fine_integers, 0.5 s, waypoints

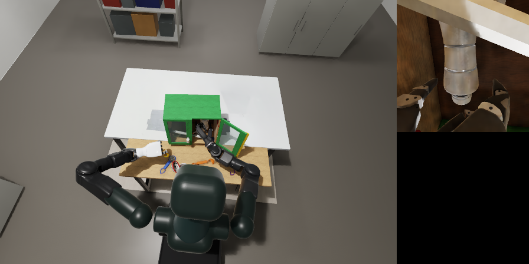R 611 -16 180, 100 -4 0, 4 100 3, 81, tips 23 47 203, 20 144 199, 3 69 135, -20 76 137, -43 84 138. L 395 213 141, 37 -44 -82, 2 -88 48, 31, tips 6 86 185, 10 139 181, 20 97 133, 42 104 129, 65 111 125. Camera -82 -16 1277, 49 2 -87, 9 -100 2
61089,-1594,17968,512,15692,-108,8057,2268,4695,20302,1969,14425,19901,337,6874,13468,-2022,7636,13680,-4307,8442,13797,39461,21308,14105,26021,1563,4882,3100,576,8623,18492,957,13858,18097,1959,9685,13263,4188,10379,12898,6465,11077,12530

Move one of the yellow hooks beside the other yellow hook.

55453,-1942,17815,314,15794,-282,7791,2260,4790,20317,1967,14413,19906,337,6874,13468,-2022,7636,13680,-4307,8442,13795,39487,17580,17343,24409,2768,3289,0,576,8619,18493,957,13837,18094,1959,9685,13263,4188,10379,12898,6464,11077,12528
